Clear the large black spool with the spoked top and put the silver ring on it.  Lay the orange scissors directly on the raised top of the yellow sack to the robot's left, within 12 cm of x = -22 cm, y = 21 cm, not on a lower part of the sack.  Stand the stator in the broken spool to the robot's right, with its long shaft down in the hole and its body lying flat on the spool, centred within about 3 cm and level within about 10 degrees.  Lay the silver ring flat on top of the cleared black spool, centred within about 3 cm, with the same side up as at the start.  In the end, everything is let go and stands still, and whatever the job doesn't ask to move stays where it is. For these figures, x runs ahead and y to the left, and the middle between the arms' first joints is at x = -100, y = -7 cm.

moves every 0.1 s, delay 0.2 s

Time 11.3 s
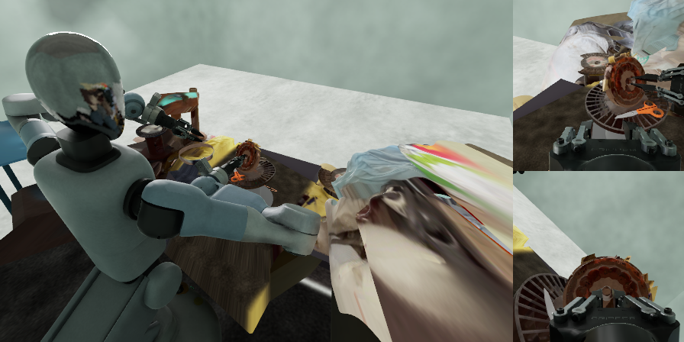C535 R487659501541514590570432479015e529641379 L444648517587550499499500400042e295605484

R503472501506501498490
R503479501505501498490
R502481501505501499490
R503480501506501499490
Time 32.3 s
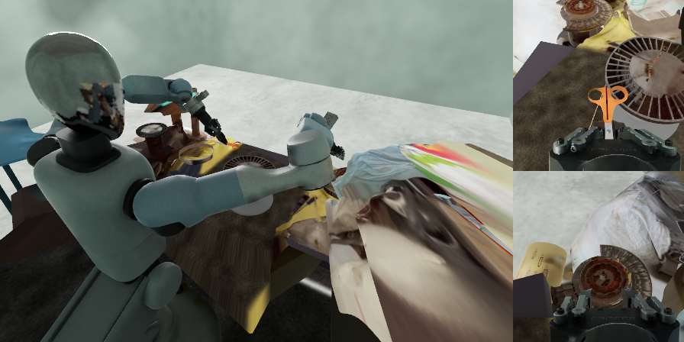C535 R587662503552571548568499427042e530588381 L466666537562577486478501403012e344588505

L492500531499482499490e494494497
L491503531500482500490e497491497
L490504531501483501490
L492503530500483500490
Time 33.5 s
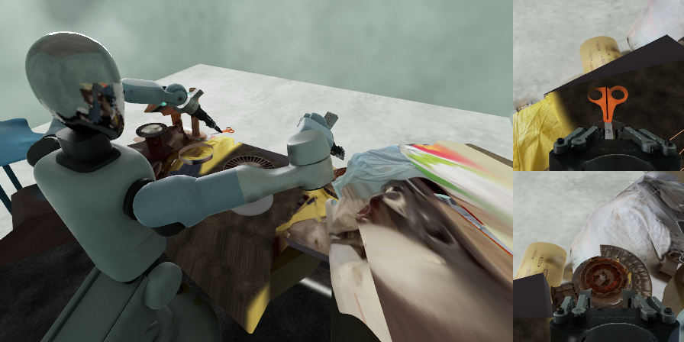C535 R587662503552571548568499427042e530588381 L457672577557577530546500411012e343588505

L492513530501489501490
L492512532501488500490
L492516532500486500490
L496513528500488500490e522506502
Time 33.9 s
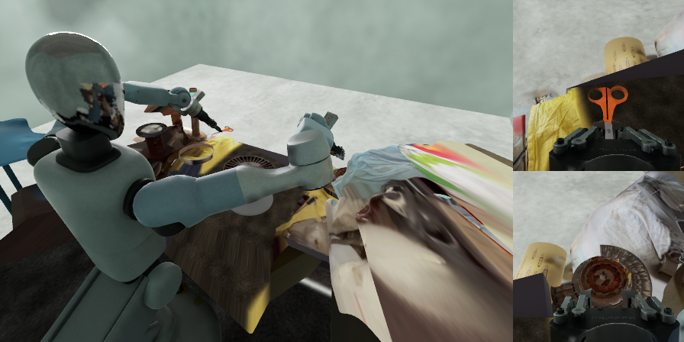C535 R587662503552571548568499427042e530588381 L455677588551576540561500421012e350589506

L495513529500488500490e524506502
L492514534501486501490
L492513530500487500490
L494518526500489500490
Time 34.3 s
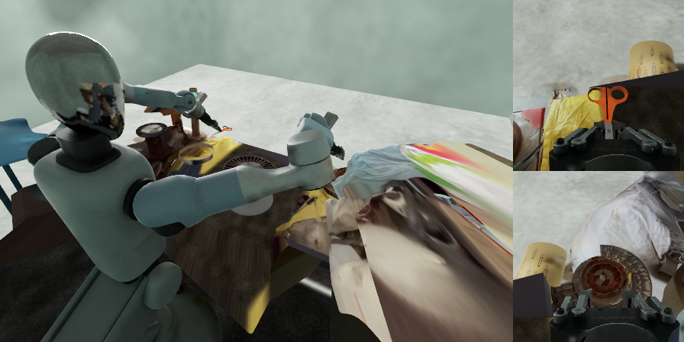C535 R587662503552571548568499427042e530588381 L453683600543577548575500433012e358593507

L493520526500490500490
L494521522500491500490
L494520515500495500490
L497518508
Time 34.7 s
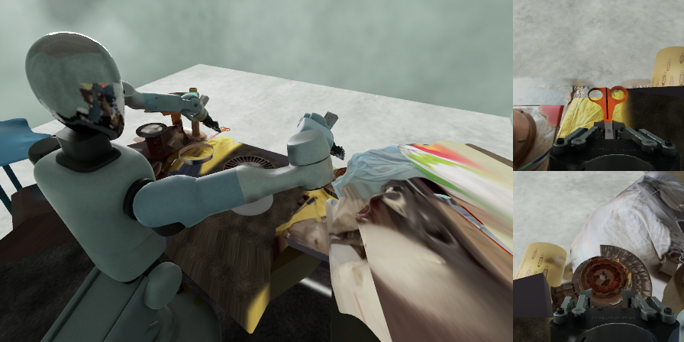C535 R587662503552571548568499427042e530588381 L450690610535577554584500446012e366601508

L496516505e508507499
L497513504e507504499
L497510504
L498509503
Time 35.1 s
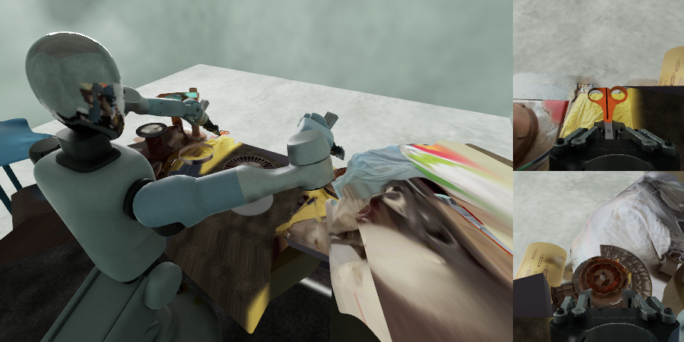C535 R587662503552571548568499427042e530588381 L449697613534577554585500448012e370606508

L498508502
L499508502
L499508502
L499507502
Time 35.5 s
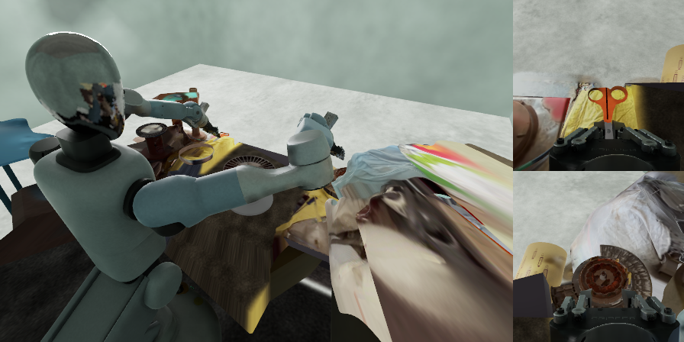C535 R587662503552571548568499427042e530588381 L449701614533577554585500448012e371608508

L499504502
L499501502
hold
hold
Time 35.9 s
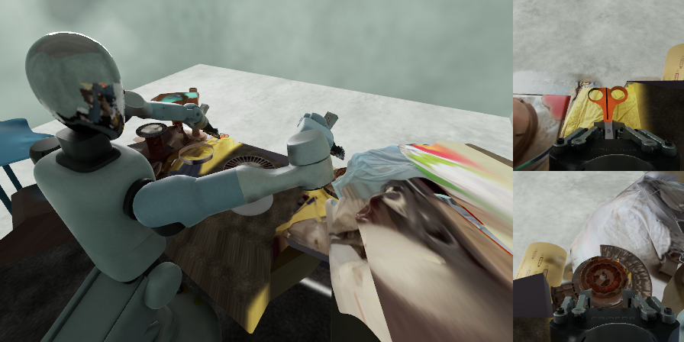C535 R587662503552571548568499427042e530588381 L448703615533577555585500448012e372610508

hold
L500502500
L500503500
L500505500
L500505500
L499506500
L499506500
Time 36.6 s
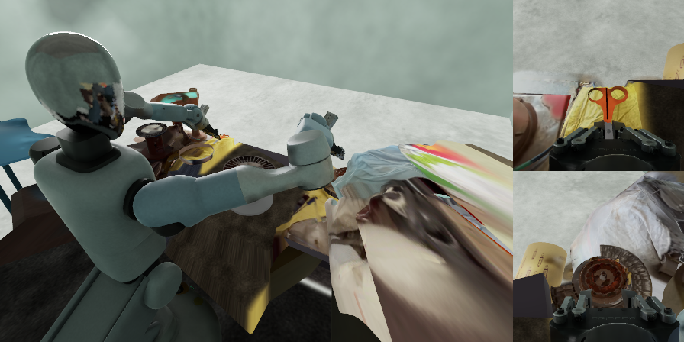C535 R587662503552571548568499427042e530588381 L448704615533577555585500448012e372611508

L499506500
L500505500
L500505500
L500505501
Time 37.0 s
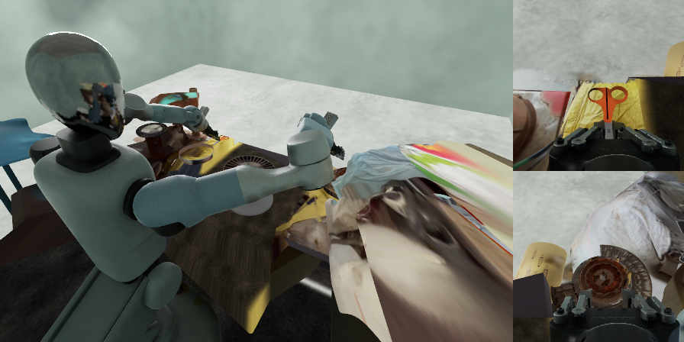C535 R587662503552571548568499427042e530588381 L448706615533577555585500448012e373612508

L500507500
L499508499
L500500500
L500500500500500500490
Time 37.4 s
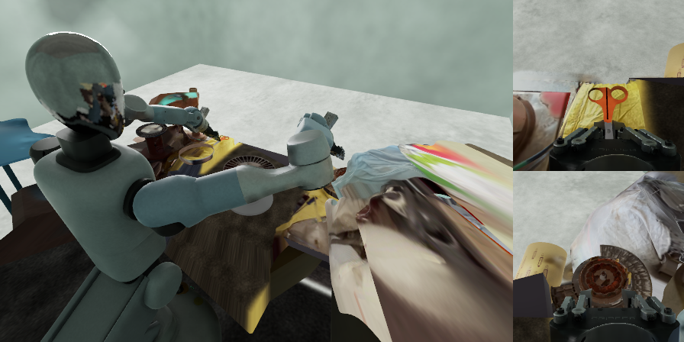C535 R587662503552571548568499427042e530588381 L448707615534576555585500448012e373613507

hold
hold
hold
hold
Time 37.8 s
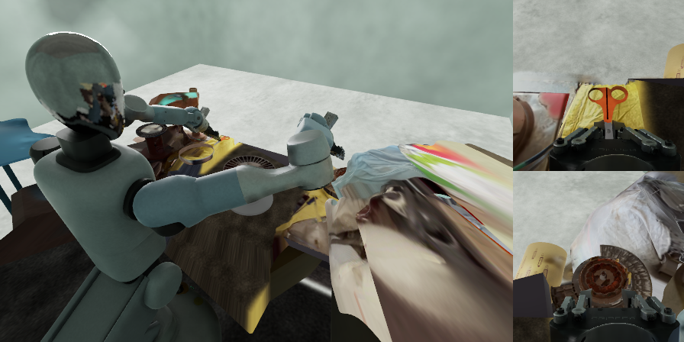C535 R587662503552571548568499427042e530588381 L449707615534576555585500448012e374613507

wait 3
L500501500500500500535
L500501500500500500535
L500501499500500500529
L501501498500500500511
hold
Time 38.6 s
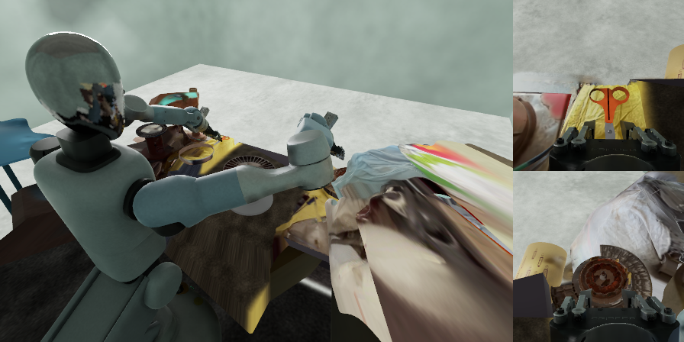C535 R587662503552571548568499427042e530588381 L448707616534576556586500448040e373613507

hold
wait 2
L499491497
L497482495
L497469492
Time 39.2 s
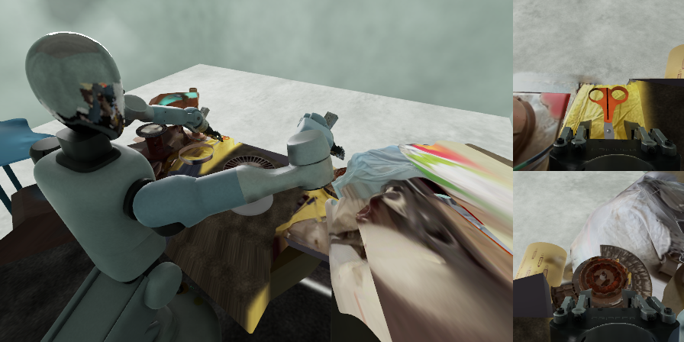C535 R587662503552571548568499427042e530588381 L448707615533576556586500448046e372612507

L498459489
L500469478
L501482468
L501492464500500499500
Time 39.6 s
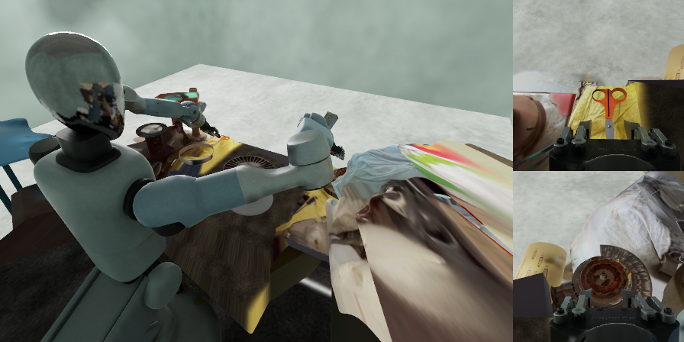C535 R587662503552571548568499427042e530588381 L445697611532576556586501449046e365603508

L502493465
L502493464501500498500
L501495464
L500496463501500499500
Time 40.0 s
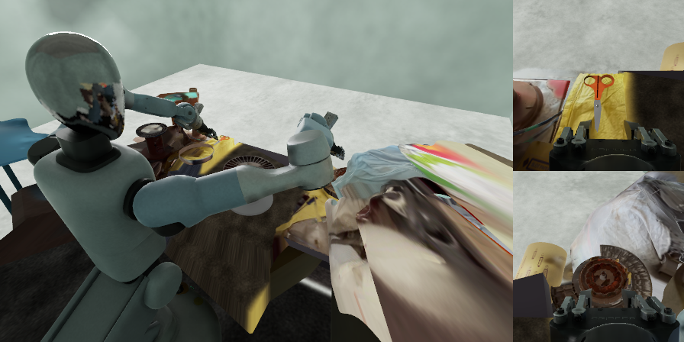C535 R587662503552571548568499427042e530588381 L444694598532576557587501450046e355595507

L500495464
L499496465501500499500
L499496466
L498497465501500499500
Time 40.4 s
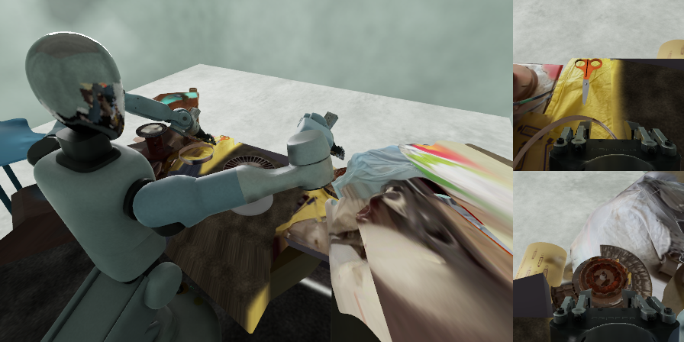C535 R587662503552571548568499427042e530588381 L442694583532575558587501451046e348591506

L499496468
L500496479
L499499486501500499500
L497502490
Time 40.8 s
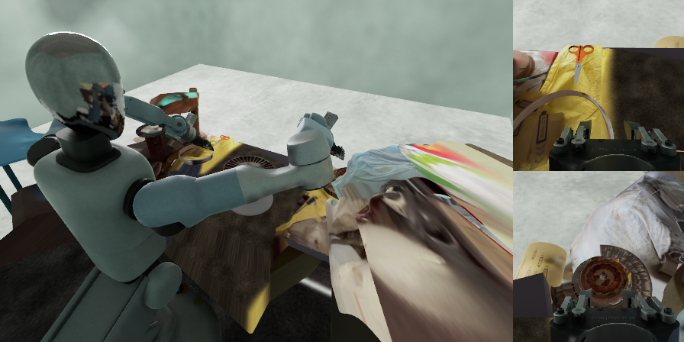C535 R587662503552571548568499427042e530588381 L441694570532575558587501451046e343589505

L496505489
L498504492e495506501
L498504493e496506501
L499502495
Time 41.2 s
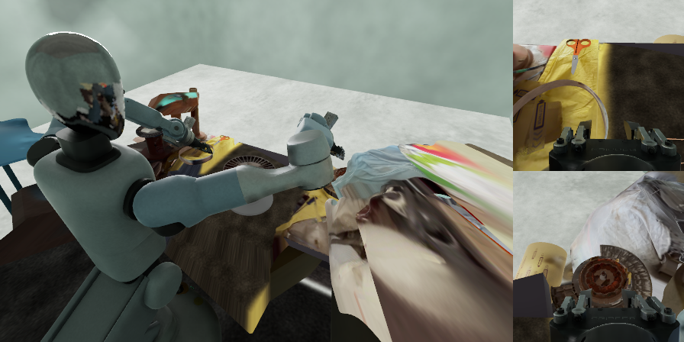C535 R587662503552571548568499427042e530588381 L439696565533574559587501451046e341589505

L500500496
L499501497
L498502496
L498501497
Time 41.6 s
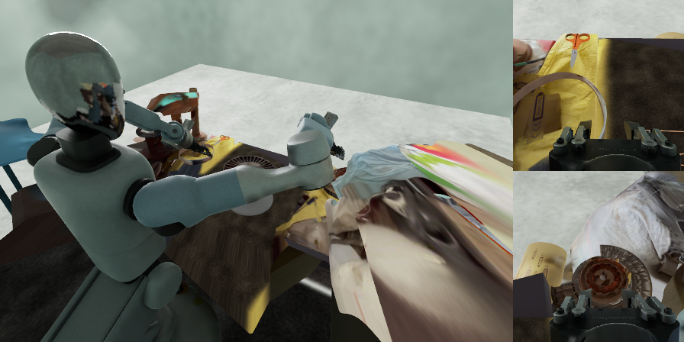C535 R587662503552571548568499427042e530588381 L439697562533574559587500451046e340590505

hold
L501498502
L501498503
L500498503
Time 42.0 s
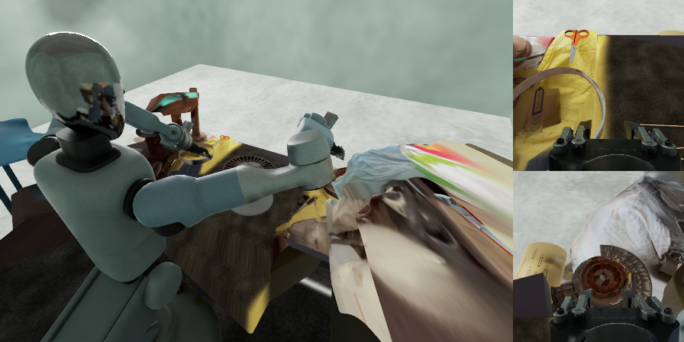C535 R587662503552571548568499427042e530588381 L438698560533574558587500451046e339590505

L500498503
L500499502
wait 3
L504506508501499500500
L506511513
L507513512
L504507508
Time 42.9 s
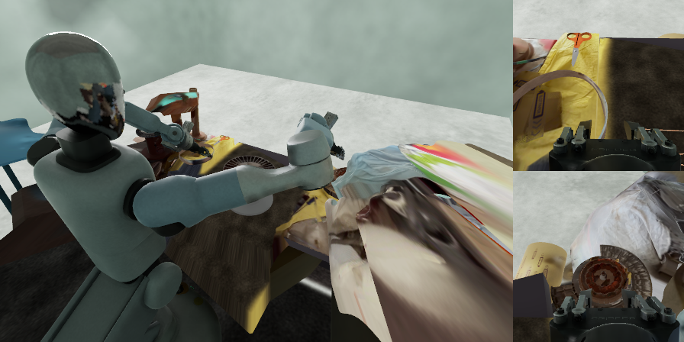C535 R587662503552571548568499427042e530588381 L439699563532573560588501452046e341591505

L504505506
L505505506
L505506506
L504505505
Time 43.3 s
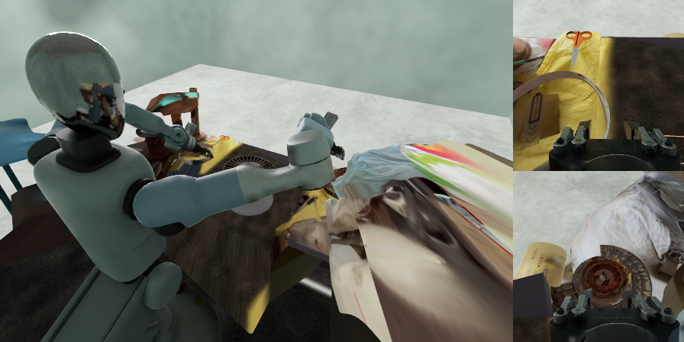C535 R587662503552571548568499427042e530588381 L440702566532573560588501452046e344593506

L504505504
L505505504
L505505504
L503503503
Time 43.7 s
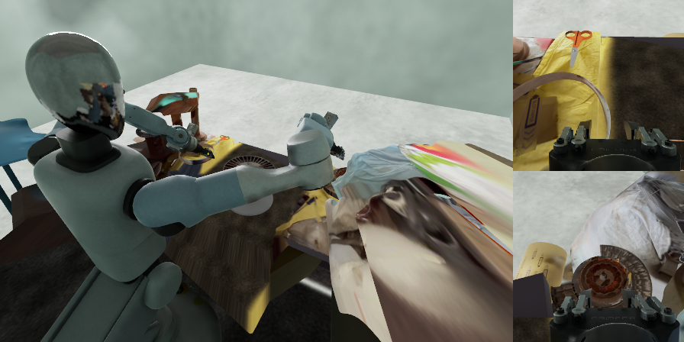C535 R587662503552571548568499427042e530588381 L441705569532573560588501452046e346595507

L502501501
L502500500
L502501499
L502501498
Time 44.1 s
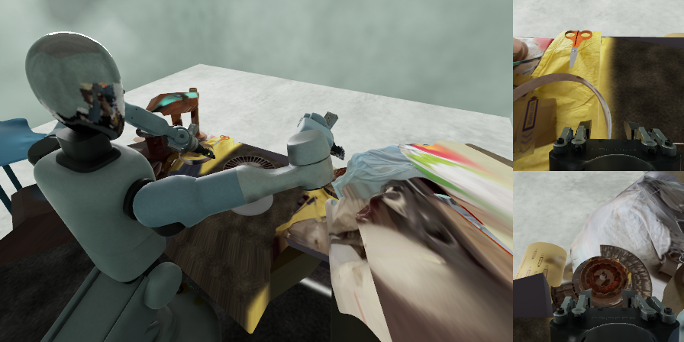C535 R587662503552571548568499427042e530588381 L442705570532573560588501452046e347596507

hold
hold
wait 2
L500500500501500500460
L500499500501500500460
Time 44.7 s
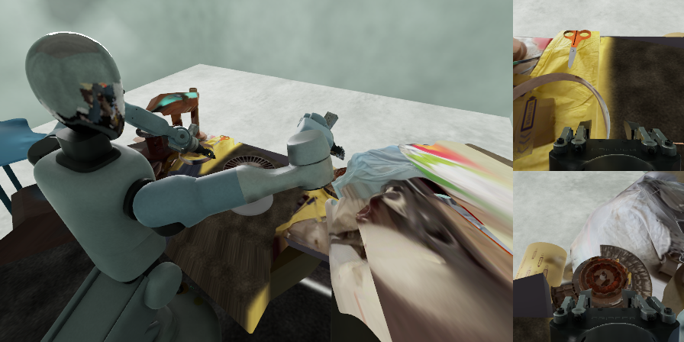C535 R587662503552571548568499427042e530588381 L442706570532573560588501452046e347596507

L500500499500500500465
L499500500500500500485
L499500500500500500494
L500500500500500500494
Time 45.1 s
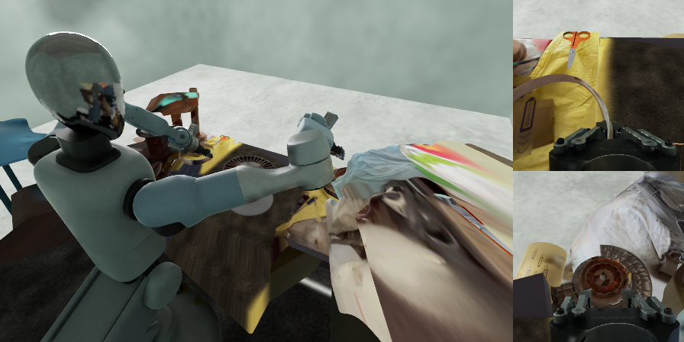C535 R587662503552571548568499427042e530588381 L443705570532573560588501452007e347596507

L500500500500500500494
hold
L499493500
L500487500
L500477501
L501470502
L502465503
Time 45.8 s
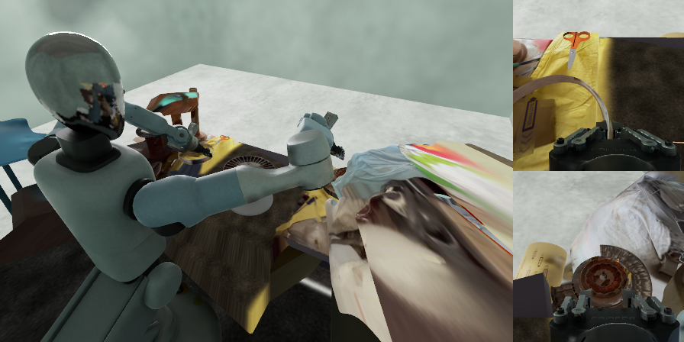C535 R587662503552571548568499427042e530588381 L442703569532574560587501451007e346594507

L503466502
L502478502
L502490502
L500497501
